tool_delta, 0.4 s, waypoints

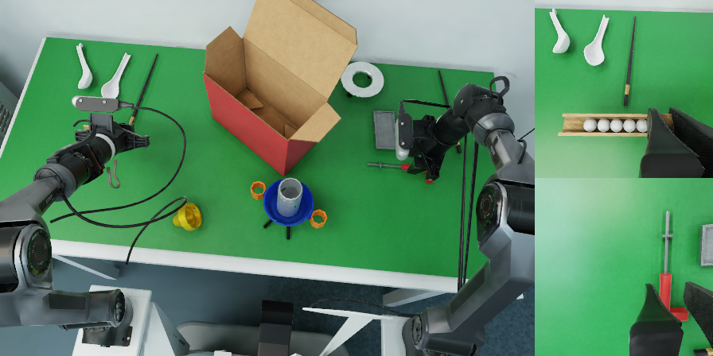R 326 799 366, -17 99 -4, 10 5 99, 34. L -303 766 428, 6 71 70, 100 1 -10, 14. Camera 861, 0 93 38, 100 0 0

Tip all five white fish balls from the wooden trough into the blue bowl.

R501500495500499500502 L500500500500500500486
